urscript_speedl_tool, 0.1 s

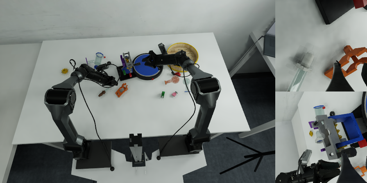R 35 762 599, -82 49 29, 46 87 -17, 27. L -159 852 500, 60 80 10, 79 -56 -23, 32. Camera 924, -1 89 46, 100 1 0

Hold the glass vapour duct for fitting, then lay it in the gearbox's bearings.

speedl(in_tool([0.020, 0.005, -0.007, 0.00, 0.03, -0.64]), a=5) # right
rq_move(183) # right
speedl(in_tool([-0.044, -0.038, -0.017, 0.37, -0.13, 0.48]), a=5) # left
rq_move(172) # left
